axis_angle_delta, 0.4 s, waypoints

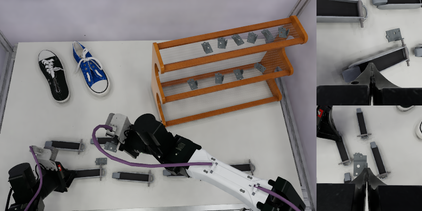R 257 88 193, 30 83 -47, 94 -33 1, 2. L 203 249 34, 68 -46 -57, -23 -87 43, 0. Camera 7 2 1003, 41 -5 -91, -4 -100 4

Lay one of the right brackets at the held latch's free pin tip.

right position: -9.2 5.0 -11.4; rotation: -0.09 0.03 1.00 19.1; gripper: 0.0
left position: -0.6 0.2 -0.8; rotation: 0.23 0.94 0.26 2.2
